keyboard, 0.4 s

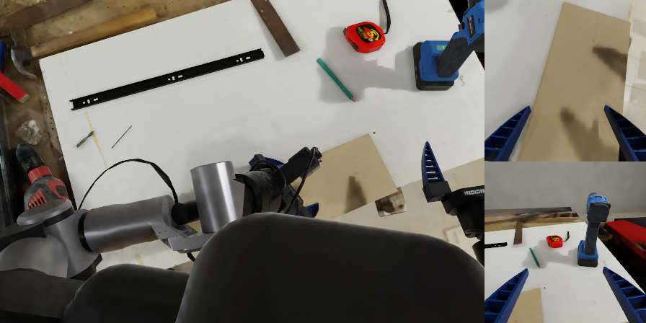R 367 659 167, -13 28 95, 99 0 14, 102. L 113 826 124, 55 81 23, 58 -17 -79, 102. Camera 868, 0 98 21, 100 0 0

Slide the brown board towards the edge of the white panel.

L> d12 r1 s17
